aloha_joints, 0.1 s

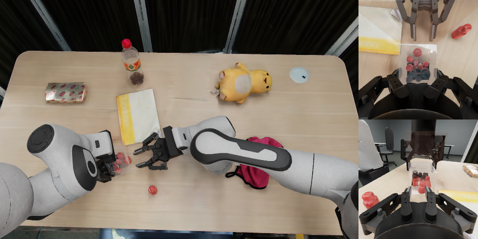R joints 121 -89 -119 -132 -19 150 -148, 386 90 45, -30 90 -31, 94 33 3, 36. L joints -12 0 0 -163 -43 165 55, 365 189 62, 7 -19 -98, -94 -33 0, 80. Camera 189 -66 904, 38 3 -93, 5 -100 -1
[-0.201, 0.001, -0.006, -2.838, -0.743, 2.881, 0.957, 0.94, 2.117, -1.562, -2.070, -2.310, -0.333, 2.619, -2.585, 0.42]

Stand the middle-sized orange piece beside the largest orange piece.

[-0.201, 0.001, -0.006, -2.838, -0.743, 2.881, 0.957, 0.47, 2.173, -1.509, -2.061, -2.280, -0.308, 2.624, -2.539, 0.43]
